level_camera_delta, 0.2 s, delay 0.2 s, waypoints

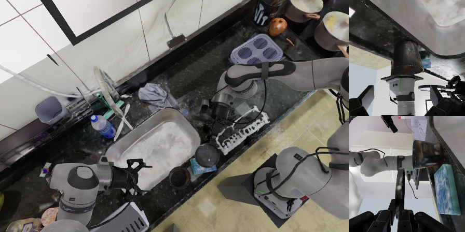R 164 904 182, -31 4 -95, 1 100 3, 10. L -94 880 28, 83 56 0, 2 -2 100, 88. Camera 1027, 0 95 32, 100 0 0

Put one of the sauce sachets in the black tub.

R498499501500501500490 L497494495497500501501
